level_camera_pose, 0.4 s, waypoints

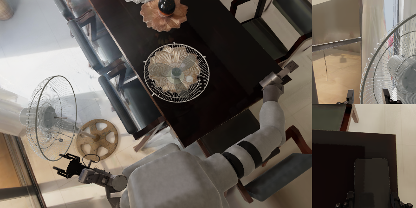R 706 1099 514, 52 77 37, 58 0 -82, 59. L -394 848 37, -93 -14 34, 34 0 94, 45. Camera 1136, 0 95 32, 100 0 0
R676775378552577537558500418059 L402712259407486534534500594045

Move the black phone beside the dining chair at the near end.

R676777378552577537558500418019 L402712259407487534534500594045
